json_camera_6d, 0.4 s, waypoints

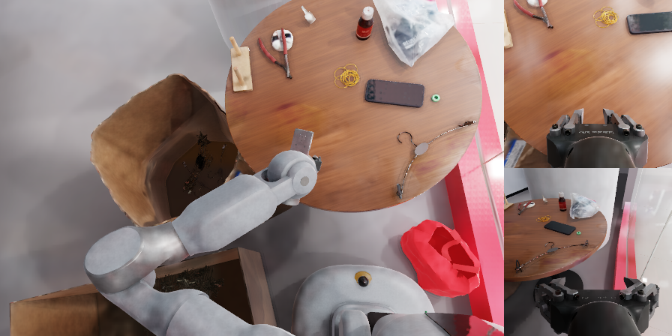R 680 97 755, -9 -58 81, 96 -28 -9, 102. L 155 -32 977, 26 -16 95, 95 24 -22, 36. Camera 1040, -16 -27 -95
{"right": {"position": [0.680, 0.097, 0.755], "rotation": [-0.280, -0.765, -0.580, 0.955, -0.281, -0.090], "gripper": 0.102}, "left": {"position": [0.155, -0.032, 0.977], "rotation": [0.193, -0.957, -0.215, 0.945, 0.240, -0.221], "gripper": 0.036}}

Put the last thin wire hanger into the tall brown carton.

{"right": {"position": [0.680, 0.097, 0.755], "rotation": [-0.280, -0.765, -0.580, 0.955, -0.281, -0.090], "gripper": 0.102}, "left": {"position": [0.305, -0.018, 0.948], "rotation": [0.342, -0.905, -0.253, 0.875, 0.405, -0.265], "gripper": 0.036}}
